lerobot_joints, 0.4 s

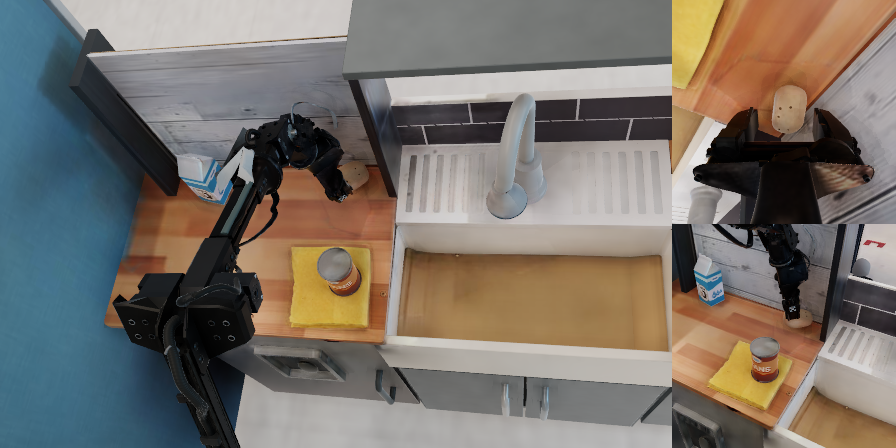R joints 1 29 -3 -9 50 63, 424 -7 66, 24 -12 -96, 81 57 13, 53. Camera 9 -246 797, 41 27 -87, 11 -96 -24
{"j1.pos": 1.4, "j2.pos": 29.4, "j3.pos": -2.6, "j4.pos": -9.2, "j5.pos": 50.1, "j6.pos": 62.6, "grip.pos": 100}

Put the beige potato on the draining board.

{"j1.pos": 1.1, "j2.pos": 30.3, "j3.pos": -2.5, "j4.pos": -9.3, "j5.pos": 48.7, "j6.pos": 62.6, "grip.pos": 100}
